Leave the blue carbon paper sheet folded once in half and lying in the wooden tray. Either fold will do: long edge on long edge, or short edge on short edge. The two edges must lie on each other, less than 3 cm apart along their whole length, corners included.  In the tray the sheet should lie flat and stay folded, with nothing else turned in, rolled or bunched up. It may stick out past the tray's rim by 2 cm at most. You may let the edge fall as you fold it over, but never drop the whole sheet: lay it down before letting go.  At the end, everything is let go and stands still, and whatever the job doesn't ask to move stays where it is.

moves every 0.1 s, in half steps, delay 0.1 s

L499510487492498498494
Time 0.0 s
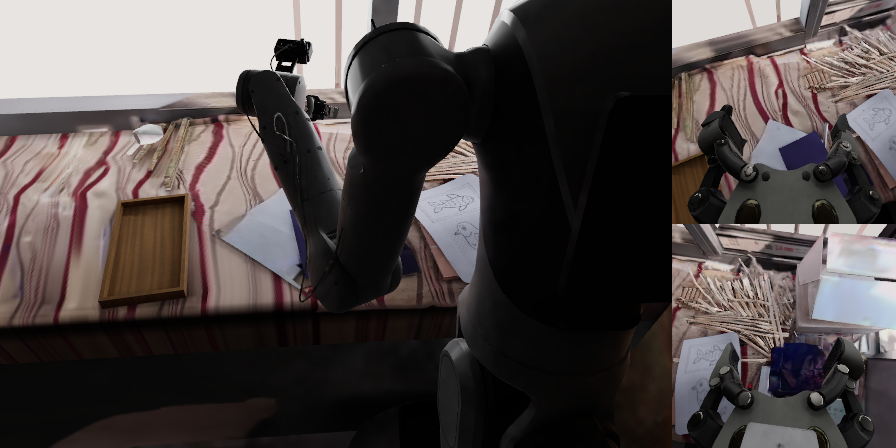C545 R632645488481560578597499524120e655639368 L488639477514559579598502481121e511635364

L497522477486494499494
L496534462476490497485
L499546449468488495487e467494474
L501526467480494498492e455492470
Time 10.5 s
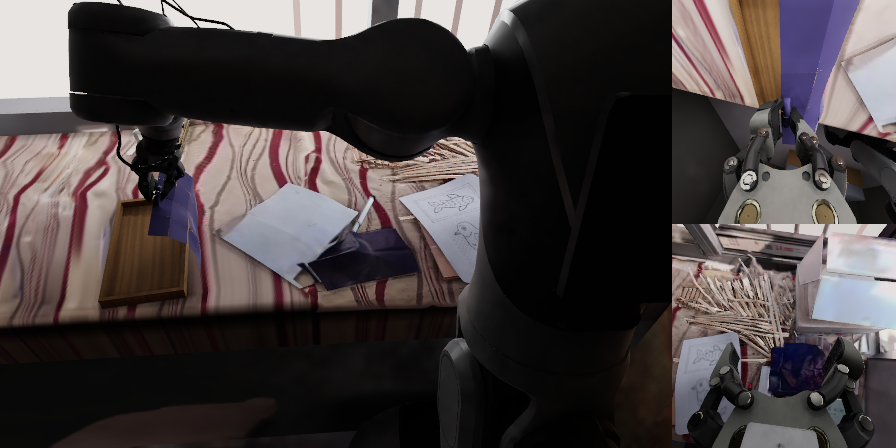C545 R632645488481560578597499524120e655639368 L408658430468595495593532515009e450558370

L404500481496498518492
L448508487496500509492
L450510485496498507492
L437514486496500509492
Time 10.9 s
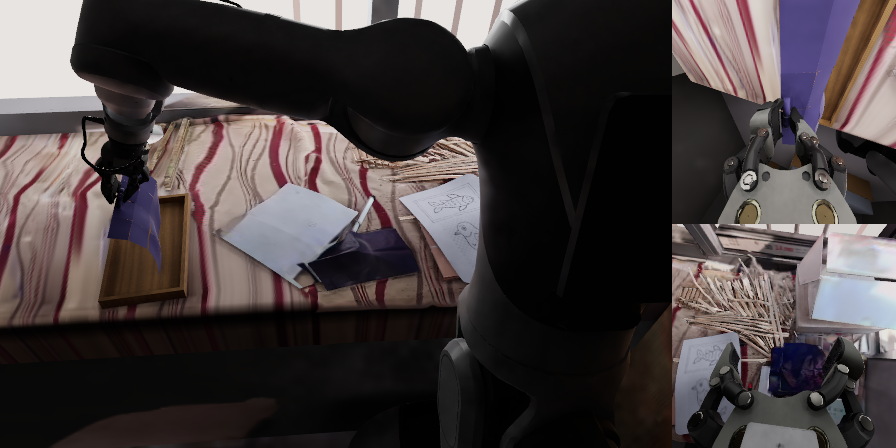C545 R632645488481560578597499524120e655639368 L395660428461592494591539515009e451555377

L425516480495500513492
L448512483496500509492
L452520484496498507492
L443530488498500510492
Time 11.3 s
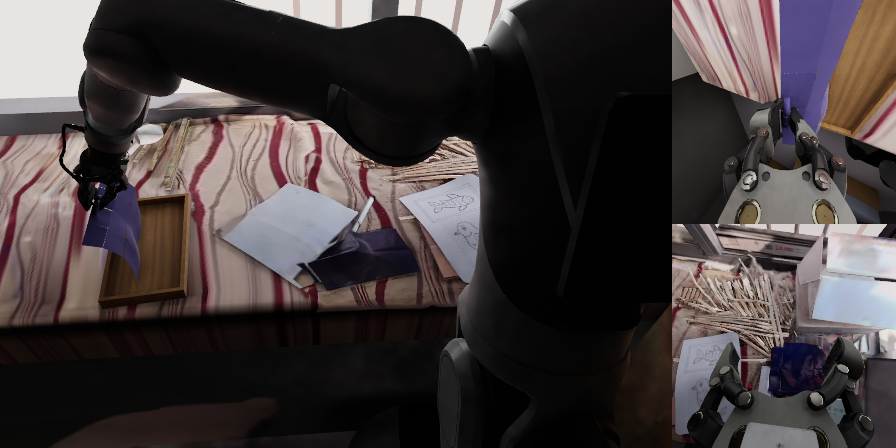C545 R632645488481560578597499524120e655639368 L384663426456589493588545514009e453559384

L440532483496500511492
L482544488497500503492
L521556498499500496492
L527546500499500494492
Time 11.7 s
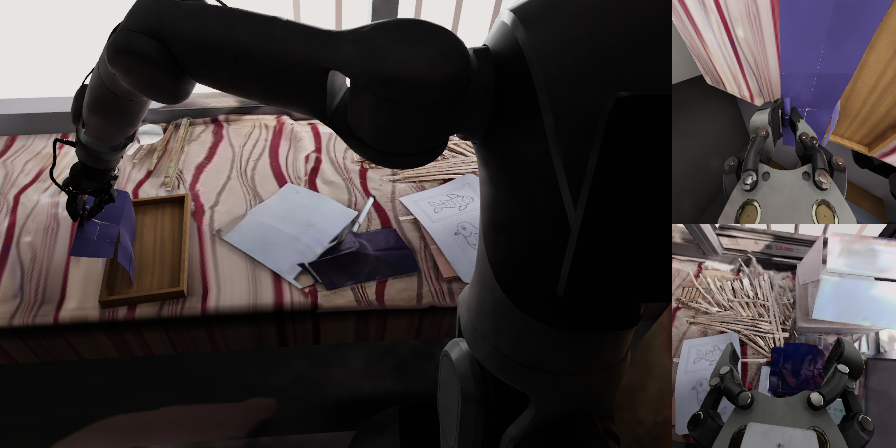C545 R632645488481560578597499524120e655639368 L382673425455589492588546514008e454565390

L533540501500500490492
L546542504501500486492
L540534507501500488492e510506521
L538530506502500490492e511504523
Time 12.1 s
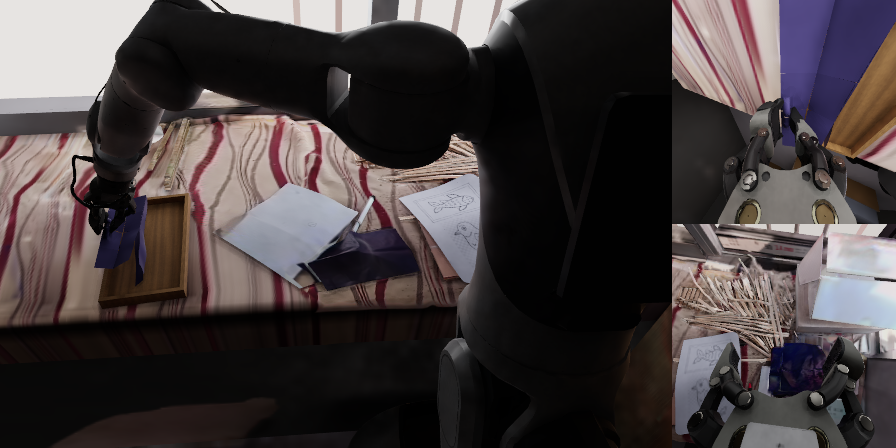C545 R632645488481560578597499524120e655639368 L391680427464593494592537515008e456567393

L532526503500500492492
L534526501500500490492
L520516500
L515516499
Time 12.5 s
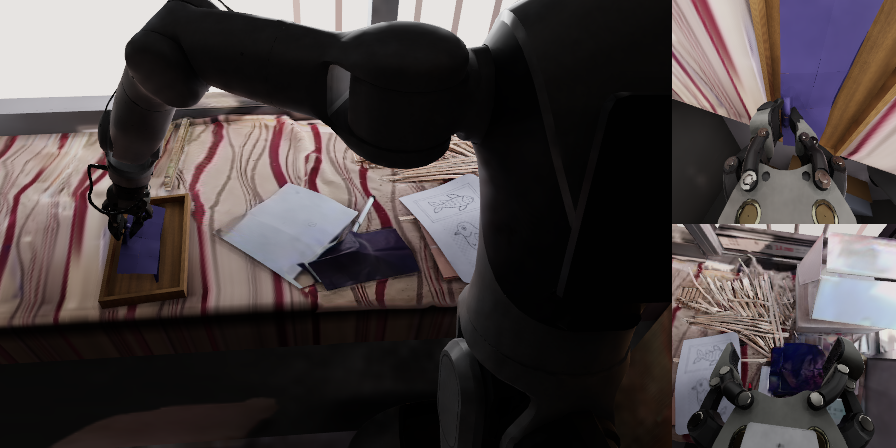C545 R632645488481560578597499524120e655639368 L396685428468595494593533515008e457569396

L512520501500500498492
L514520501e513510523
L506514499498500498492e518508530
L503510497
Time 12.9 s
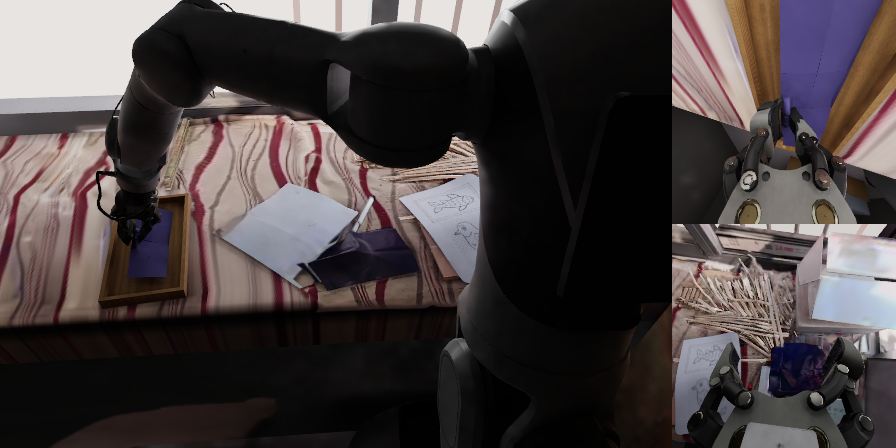C545 R632645488481560578597499524120e655639368 L400688428471596495594529516008e459570399

L499508496
L501510494
L505510495500502500492
L503506495
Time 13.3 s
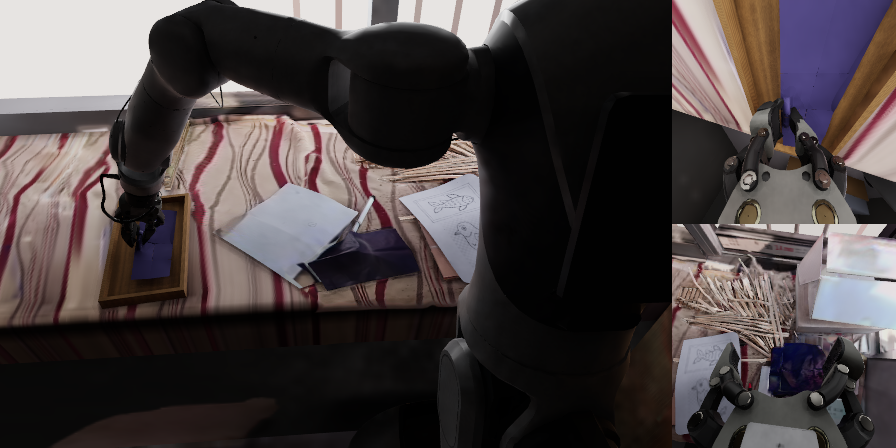C545 R632645488481560578597499524120e655639368 L400690428470595495594530515008e462570403

L499502494
hold
hold
hold
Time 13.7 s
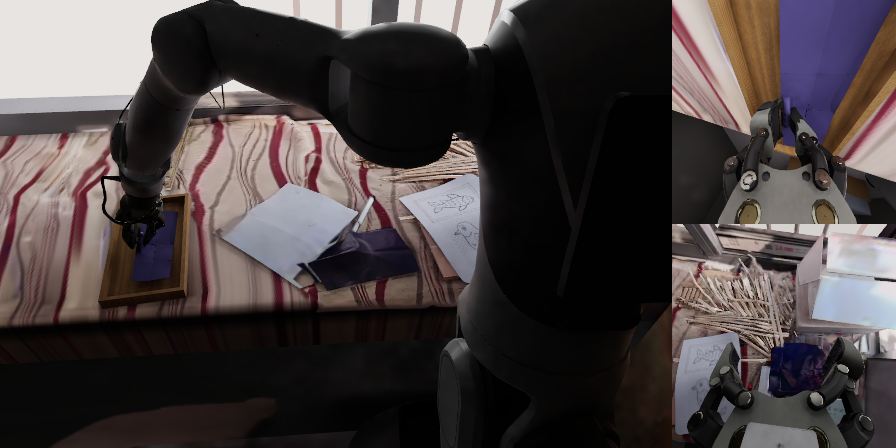C545 R632645488481560578597499524120e655639368 L400690428470595495594530515008e462570404

hold
L498498500500500500519
L500496500500500500519
L500482500500500500520
L498470500500500500509
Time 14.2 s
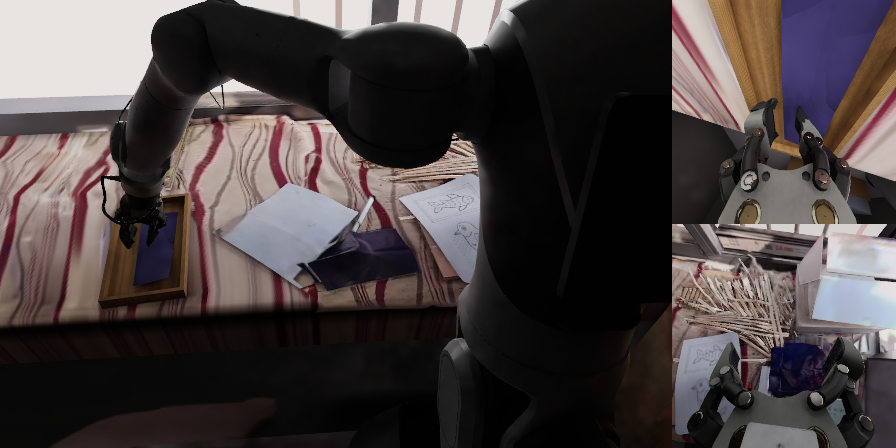C545 R632645488481560578597499524120e655639368 L401688428471595495594530515029e462566403

L508438502500498500510
L520414502500498500507
L528402512
L528404510
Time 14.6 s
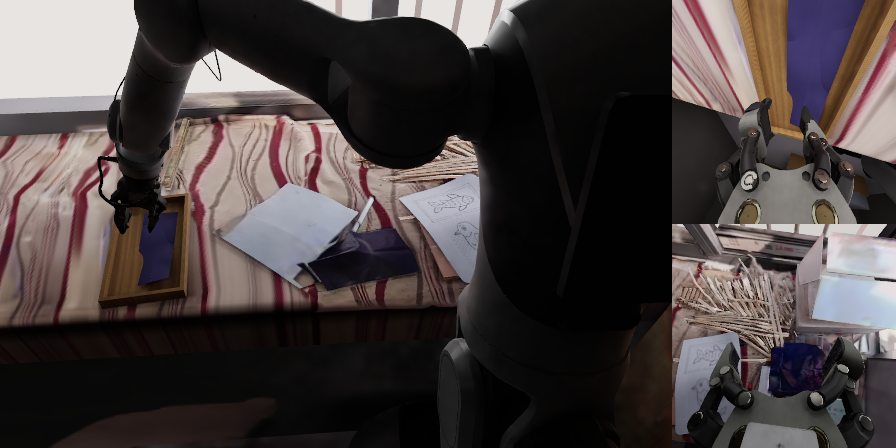C545 R632645488481560578597499524120e655639368 L404674428470595494594530515037e461555400

L517442506e495446468
L505478505e492482480
hold
hold
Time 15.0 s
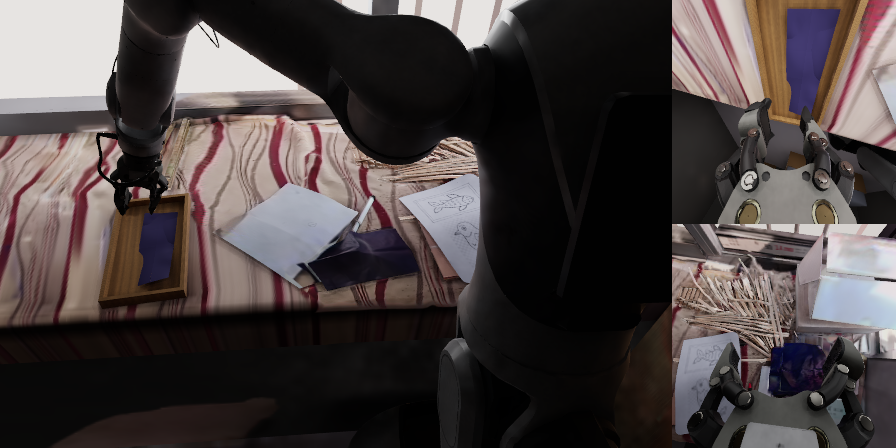C545 R632645488481560578597499524120e655639368 L406667429471595495594530515037e460546397

hold
hold
hold
hold
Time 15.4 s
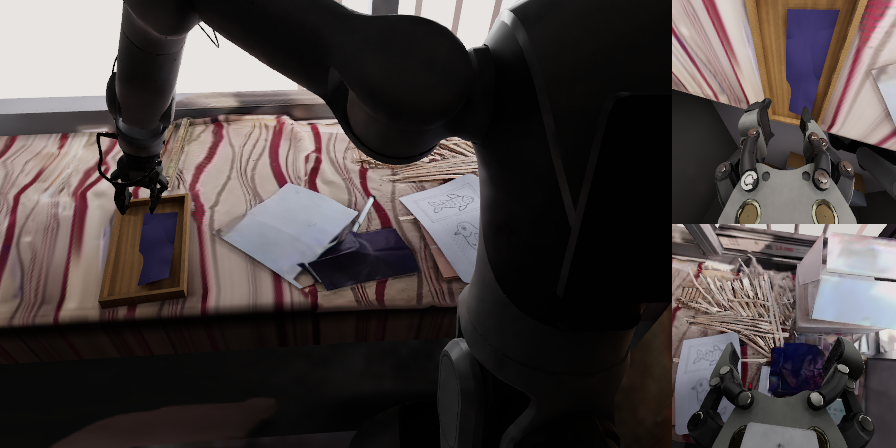C545 R632645488481560578597499524120e655639368 L406667429471595495594530515037e460546397

hold
hold
hold
hold
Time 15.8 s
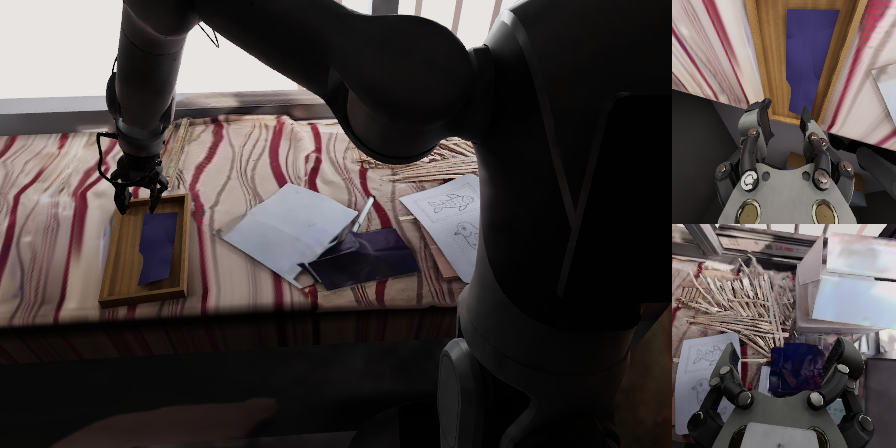C545 R632645488481560578597499524120e655639368 L406667429471595495594530515037e460546396

hold
hold
hold
hold
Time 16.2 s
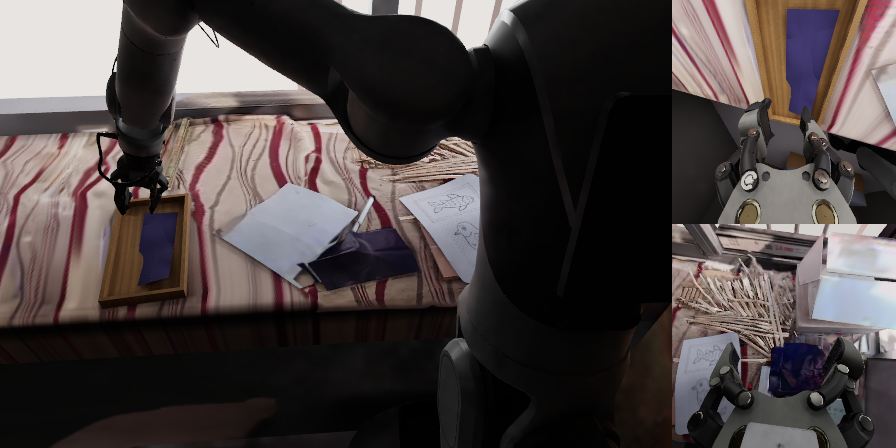C545 R632645488481560578597499524120e655639368 L406667429471595495594530515037e460546396

done
